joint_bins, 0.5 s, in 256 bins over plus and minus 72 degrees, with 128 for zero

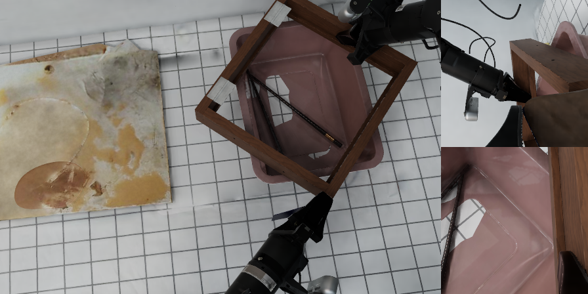R joints -7 126 -108 34 57 -67, 537 -268 126, 42 41 -81, 72 -69 2, 16. L joints -72 112 -47 -29 -54 110, 232 -136 143, 65 -74 -18, -4 20 -98, 76. Camera 96 36 953, 31 -5 -95, -17 -99 0

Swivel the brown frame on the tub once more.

128 128 128 128 128 128 0 128 128 129 129 127 127 168
